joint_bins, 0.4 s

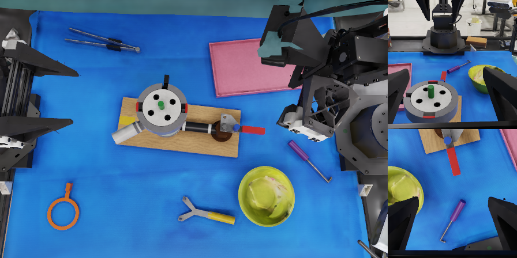R joints 0 -18 18 -1 80 21, 6 -164 260, 1 20 -98, 94 -35 -6, 67. L joints -1 -54 68 -2 -14 0, -6 179 304, -1 -100 -1, -100 1 3, 67. Camera -129 7 668, 21 -3 -98, 1 -100 3

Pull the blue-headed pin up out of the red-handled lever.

127 137 131 129 122 185 224 128 128 128 128 128 128 255
